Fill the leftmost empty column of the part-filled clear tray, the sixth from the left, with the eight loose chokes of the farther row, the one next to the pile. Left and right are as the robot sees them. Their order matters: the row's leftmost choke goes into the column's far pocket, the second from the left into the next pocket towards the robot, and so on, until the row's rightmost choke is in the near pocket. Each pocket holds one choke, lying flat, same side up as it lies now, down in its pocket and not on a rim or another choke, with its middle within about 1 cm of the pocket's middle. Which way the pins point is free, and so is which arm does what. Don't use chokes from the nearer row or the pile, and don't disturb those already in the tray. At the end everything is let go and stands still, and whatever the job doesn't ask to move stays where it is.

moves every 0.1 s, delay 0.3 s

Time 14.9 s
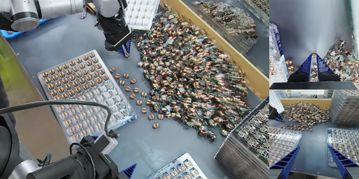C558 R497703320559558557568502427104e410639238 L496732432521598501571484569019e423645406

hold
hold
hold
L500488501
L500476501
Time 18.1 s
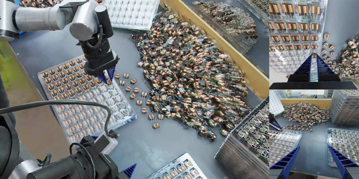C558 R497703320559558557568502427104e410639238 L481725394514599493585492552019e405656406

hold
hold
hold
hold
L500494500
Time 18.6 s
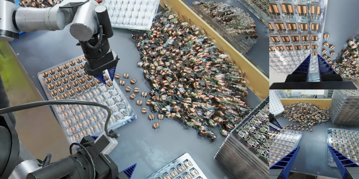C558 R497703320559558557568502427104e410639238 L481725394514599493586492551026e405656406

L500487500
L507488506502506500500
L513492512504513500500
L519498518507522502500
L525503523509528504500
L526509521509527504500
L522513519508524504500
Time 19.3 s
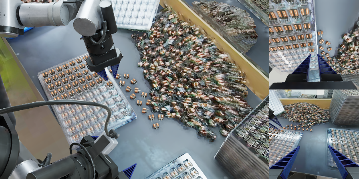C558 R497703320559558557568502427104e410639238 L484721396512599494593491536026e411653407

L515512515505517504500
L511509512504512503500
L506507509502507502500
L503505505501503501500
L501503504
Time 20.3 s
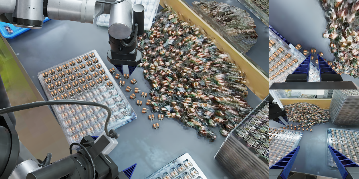C558 R497703320559558557568502427104e410639238 L497727405504600504599496486026e432639401

hold
hold
hold
hold
hold
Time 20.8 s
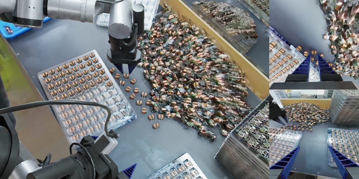C558 R497703320559558557568502427104e410639238 L497727406504600505599496486026e432638402

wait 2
L499505500
L500509500
L500511498
L500509498
L499507499
L500505498
L500503498500500501484
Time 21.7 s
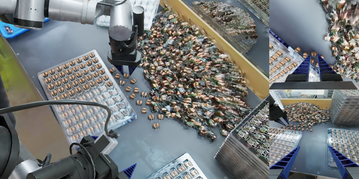C558 R497703320559558557568502427104e410639238 L497731406505600505599496487026e433638400

L500501498500500501484
L500500498500500500492
L500500498500501500492
L500500499500501500492
hold
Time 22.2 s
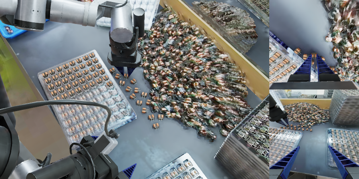C558 R497703320559558557568502427104e410639238 L497732406504600505599497487018e435638398

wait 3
L500488499
L500477499
L494473496500494499490
L486474489499488499490
L475484480499480499490
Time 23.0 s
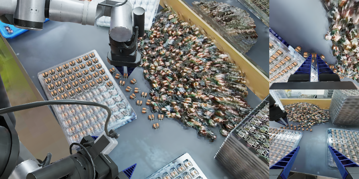C558 R497703320559558557568502427104e410639238 L496731406503600505599497487018e434638399

L468493473500473499490
L466499472500475500490
L470499476499478499490
L478501483499484499490e482508506
L484503488500488500490e489502506
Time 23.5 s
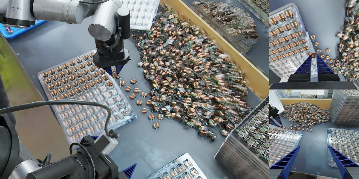C558 R497703320559558557568502427104e410639238 L484721397501600506597497523018e420646408

L490504494501493500490
L493505496500497500490
L497506499
L500507500
L500506500e502495506
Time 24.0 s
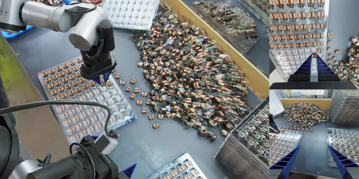C558 R497703320559558557568502427104e410639238 L475722390500600506588497547018e413650409

L499505499e502494507
L500503503
L500503501
L500503501
L500503501
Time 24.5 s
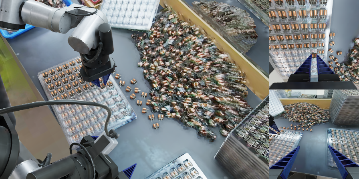C558 R497703320559558557568502427104e410639238 L475725390500600506588497547018e412650410

L500502501
Le501497503
Le501497503
hold
hold
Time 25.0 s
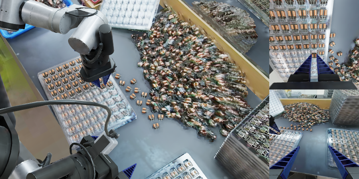C558 R497703320559558557568502427104e410639238 L475726390500600506588497547018e412650410

hold
L500500500500500500514
L500500500500500500509
hold
hold
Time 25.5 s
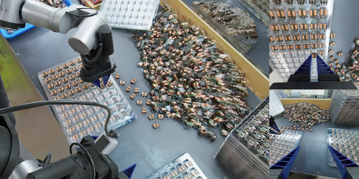C558 R497703320559558557568502427104e410639238 L475726390500600506588497547020e413649411

hold
hold
L500494500
L500487500
L511487503499498498500
L522490506497495496500
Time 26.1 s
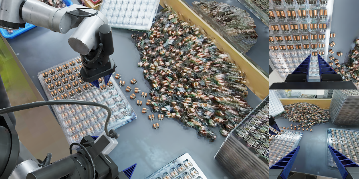C558 R497703320559558557568502427104e410639238 L475725390500600506588497547027e413649411

L536495511495491494500
L546498514493488493500
L545505515493488494500
L540512514494490495500
L528513510495492496500
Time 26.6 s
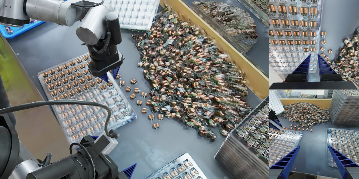C558 R497703320559558557568502427104e410639238 L483721393505600502584494554027e416647411

L520511507496494498500
L513509503497497499500
L508506501498498499500
L503503500
L501500498
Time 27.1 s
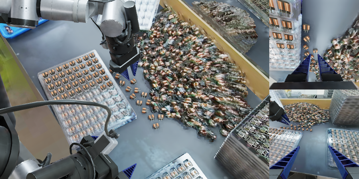C558 R497703320559558557568502427104e410639238 L501726399514599494574494567027e426643405

L501499497
L501499497
L501500498
L501500498
hold
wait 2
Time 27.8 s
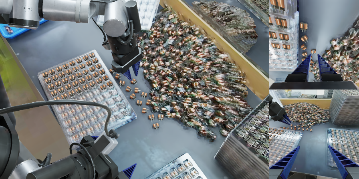C558 R497703320559558557568502427104e410639238 L503728400515599493573494569027e428642404

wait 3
L500504500
L500509500
L499510500
L499509500
L499507500
L499506501
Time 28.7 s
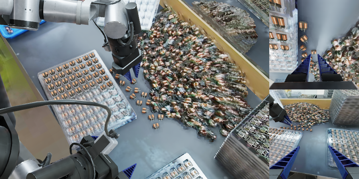C558 R497703320559558557568502427104e410639238 L504729399515598492573494568027e428642403

L499503501501500500483
L499501500501500500483
L499501501501501500492
L498501502500500501492
L499501502500500501492
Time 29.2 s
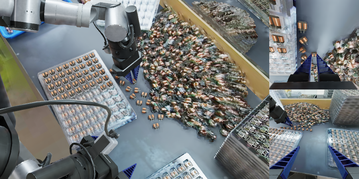C558 R497703320559558557568502427104e410639238 L504732399516598492572494569019e429642401

hold
hold
hold
hold
hold
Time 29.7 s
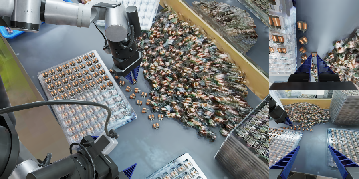C558 R497703320559558557568502427104e410639238 L504732399515599492573494568018e429642402

L499488501
L499476501
L494472497500502499490
L486474492500504499490
L472484487500507500490
L463492482500509500490
L455498480500509500490
L453498479499510499490
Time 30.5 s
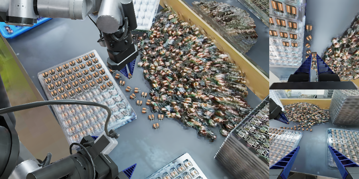C558 R497703320559558557568502427104e410639238 L498722398514599492575494566018e421644409

L458499481499509500490
L465500483499508500490
L475501488500506500490
L481503492500504500490
L489503494
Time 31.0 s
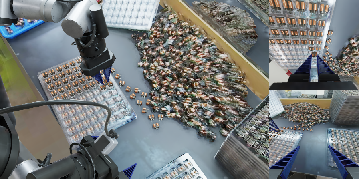C558 R497703320559558557568502427104e410639238 L476721389513599490584495554018e403650415

L493504497
L497505498
L499506499
L500506499
L500505499
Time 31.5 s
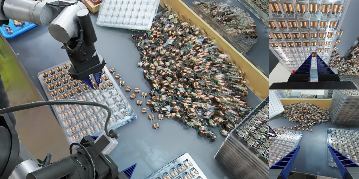C558 R497703320559558557568502427104e410639238 L469722386513599489586494550018e397651416

L500504499
L500503499
L500503498
L500503498e501504495
L500502498e501504495
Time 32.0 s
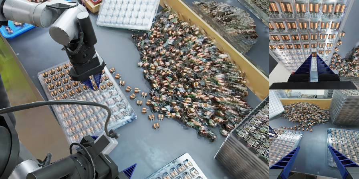C558 R497703320559558557568502427104e410639238 L469725387513599489586494550018e397652416

hold
hold
hold
L500500500500501501514
L500500500500501501509
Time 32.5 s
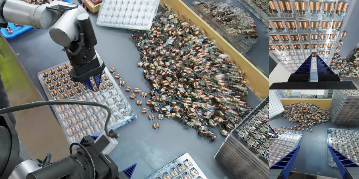C558 R497703320559558557568502427104e410639238 L469726386513599489586494550018e396653415

hold
hold
hold
hold
L500493500
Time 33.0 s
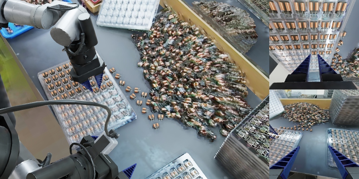C558 R497703320559558557568502427104e410639238 L469726386512599489587495550027e397653415

L500487500
L509487501500495499500
L515491503500489500500
L525496502500482500500
L532499504500477501500
L538500504499473501500
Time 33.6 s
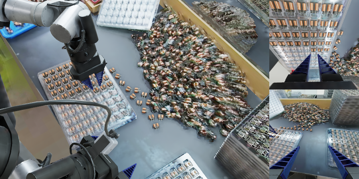C558 R497703320559558557568502427104e410639238 L471722386512599489584496554027e399652414

L542499506499469500500
L542501504498469500500
L541503504498470500500
L534509504499475500500
L528513504499480500500
